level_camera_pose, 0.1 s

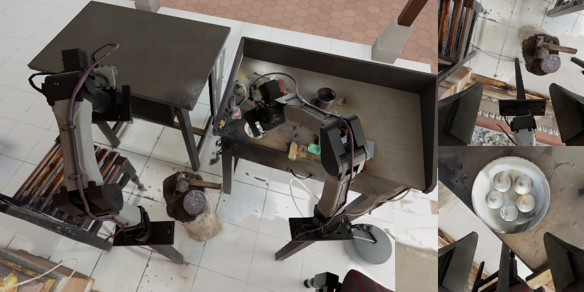R 159 868 576, -23 90 38, 86 0 50, 86. L -327 626 456, 1 88 48, 100 -1 1, 87. Camera 929, -2 87 50, 100 2 0
R540717394477590538586500550086 L418657364501588548600499501087

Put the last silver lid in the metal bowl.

R539711395475586544586499550087
